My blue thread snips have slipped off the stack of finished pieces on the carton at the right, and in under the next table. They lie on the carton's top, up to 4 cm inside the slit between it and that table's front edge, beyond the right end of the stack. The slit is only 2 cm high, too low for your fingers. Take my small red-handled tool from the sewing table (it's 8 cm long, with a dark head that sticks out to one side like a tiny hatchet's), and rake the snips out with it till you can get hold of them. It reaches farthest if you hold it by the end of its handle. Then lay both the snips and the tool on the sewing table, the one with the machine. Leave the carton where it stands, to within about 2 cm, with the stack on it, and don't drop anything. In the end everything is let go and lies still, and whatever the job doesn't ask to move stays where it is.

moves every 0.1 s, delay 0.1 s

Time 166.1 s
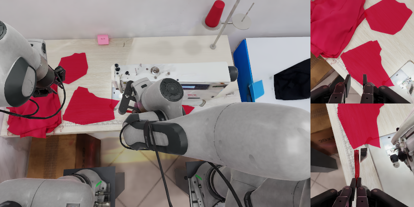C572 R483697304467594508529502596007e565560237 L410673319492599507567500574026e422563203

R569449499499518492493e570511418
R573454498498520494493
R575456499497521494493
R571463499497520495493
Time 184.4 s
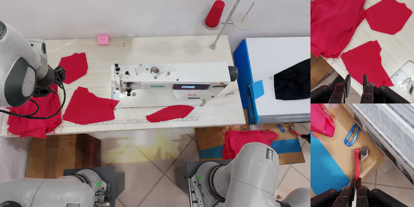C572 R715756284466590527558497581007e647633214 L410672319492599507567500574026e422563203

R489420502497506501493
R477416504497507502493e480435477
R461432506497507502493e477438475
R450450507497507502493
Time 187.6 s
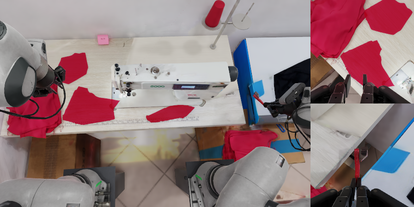C572 R639718318471588537577498564007e626590207 L410672319492599507567500574026e422563203

R450506505496507499493
R458506501496506499493
R458513499496506499493
R461518498496506499493
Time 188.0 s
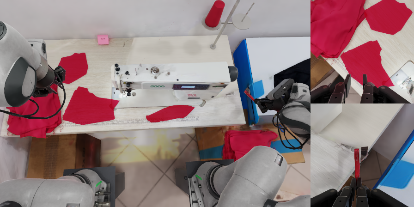C572 R627718324472588539579498561007e626587213 L410672319492599507567500574026e422563203

R461521498496506500493
R465521496496505500493
R474523494497505500493
R483523490498505499493
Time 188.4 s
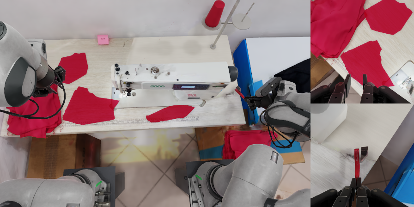C572 R618722327472588539580499560007e627586220 L410672319492599507567500574026e422563203

R489523488498504499493
R491520488498504500493
R493517488498504500493
R493515490498504500493
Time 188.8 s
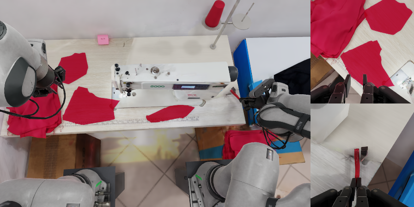C572 R616727327472588539580499560007e628587226 L410672319492599507567500574026e422563203

R493514491499504500493
R493514492499504500493
R494513492499504500493
R495510492499504501493
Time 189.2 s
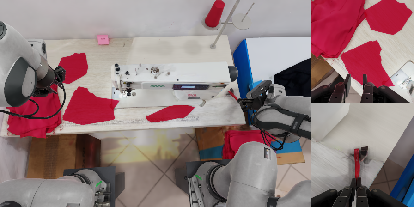C572 R614730326472588539580499560007e629587229 L410672319492599507567500574026e422563203

R496507492499504501493e501501503
R497504493499504501493
R498504493499504501493
R498504494499504501493
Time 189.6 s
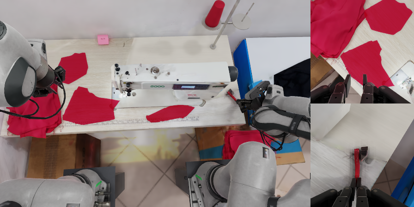C572 R614731326472588538580499560007e630588230 L410672319492599507567500574026e422563203

R499504493499504501493
R498503494500503501493
R497502496
R496501498
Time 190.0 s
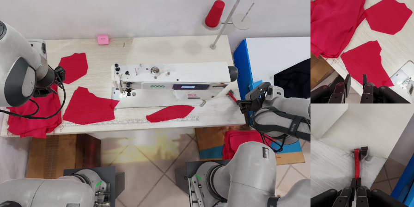C572 R614732325473588539582500558007e630588230 L410672319492599507567500574026e422563203

R496500499
R497500500
hold
hold
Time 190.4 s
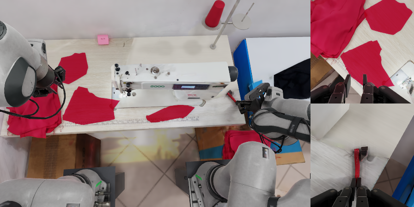C572 R613732325473588539582500557007e630588230 L410672319492599507567500574026e422563203

hold
hold
R501500500500500500529
R501500500500500500529
R501500500500500500528
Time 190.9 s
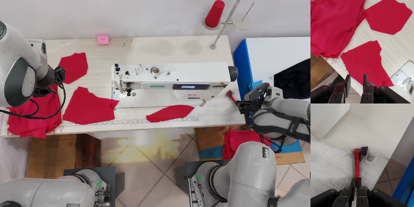C572 R613732325473588539582500557017e630588230 L410672319492599507567500574026e422563203

R501500500500500500518
R501500500500500500509
hold
hold
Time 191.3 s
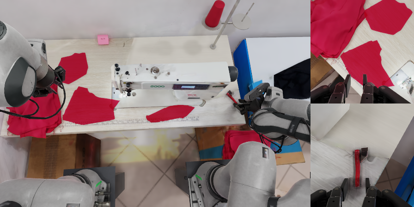C572 R613732325473588539582500557036e629588229 L410672319492599507567500574026e422563203

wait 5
R504485497
R508469495
R520468488
R530475478499501500500
R534485473
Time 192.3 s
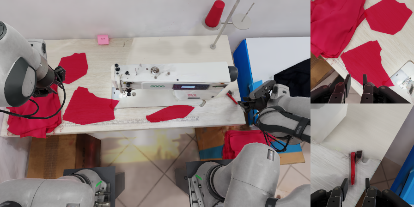C572 R619724324474588540583499556036e627586221 L410672319492599507567500574026e422563203

R534493473499500501500
R534496477
R535498481500499502500
R537499483
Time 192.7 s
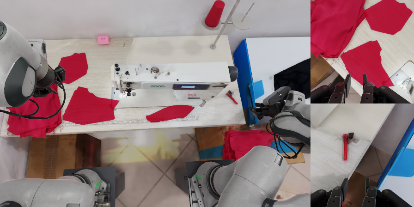C572 R632723315477589539584498554036e624587209 L410672319492599507567500574026e422563203

R537499484500499503500
R537498485500499503500
R538498485501499503500
R538498485501499503500e503520475
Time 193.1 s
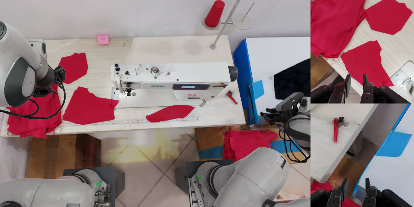C572 R645723308478589539585498553036e624590202 L410672319492599507567500574026e422563203

R538498485501499503500
R538498485502499504500
R539498485502499503500
R539498485502499503500
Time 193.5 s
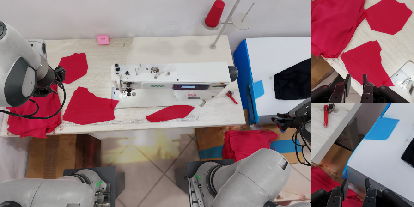C572 R658724302478590539586498552036e624594197 L410672319492599507567500574026e422563203

R539499485502500503500
R539501485502499504500
R538502485502499504500
R539506486502499504500
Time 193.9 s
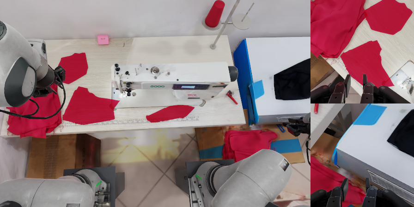C572 R671724295479590539586498550036e625598193 L410672319492599507567500574026e422563203

R539510488502499503500
R538513489502499503500
R534521494502499503500
R531529498502498503500
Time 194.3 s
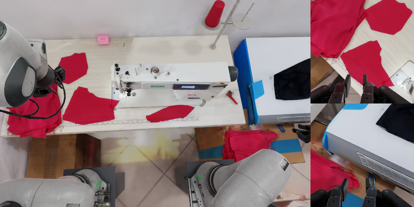C572 R683728288480590540587498549036e628604192 L410672319492599507567500574026e422563203

R528533501502498503500
R521539506502498503500
R516541509501498503500
R511539510501497502500e520538509
